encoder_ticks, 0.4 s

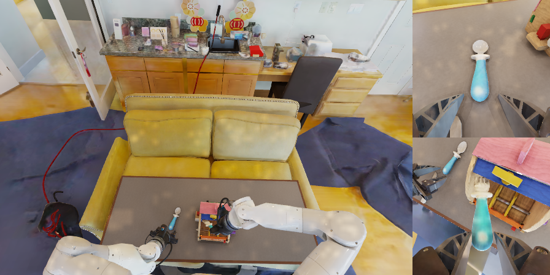R joints -157 45 152 -127 161 30 -46, 293 -14 394, 5 32 -95, 44 -86 -27, 27. L joints -13 -17 77 -127 -81 -19 37, 348 238 233, 69 -17 -70, -24 -97 0, 46. Camera -59 54 1451, 67 1 -74, 5 -100 3
266,2556,3775,598,3883,2393,1529,27,1896,1854,2925,605,1125,1830,2465,46

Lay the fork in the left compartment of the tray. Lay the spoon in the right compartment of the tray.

225,2605,3728,573,3896,2138,1512,0,1896,1854,2925,605,1125,1830,2465,47
